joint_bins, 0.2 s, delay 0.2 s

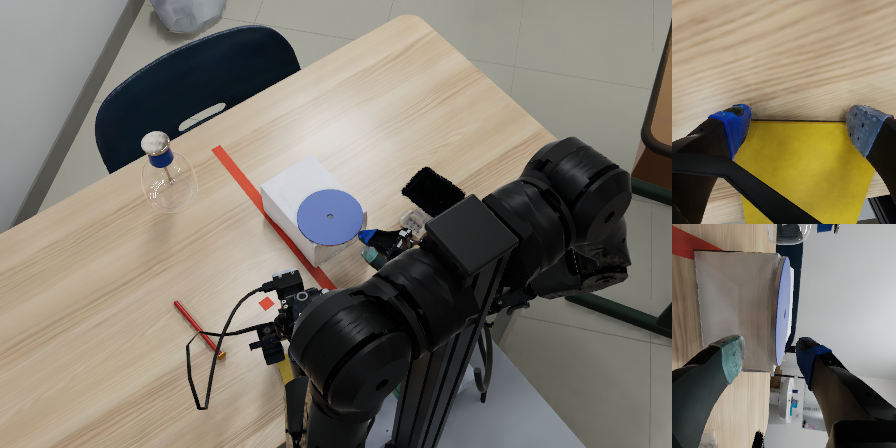R joints -7 26 -52 68 -73 -40 -24, 252 -71 83, 93 35 -15, 14 5 99, 35. L joints 5 -14 29 90 -12 10 65, 195 95 12, 18 -6 -98, -30 -95 0, 66. Camera -210 326 1150, 42 -31 -86, -59 -81 0

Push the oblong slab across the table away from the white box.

128 128 128 128 128 128 128 96 132 126 128 132 129 130 127 185
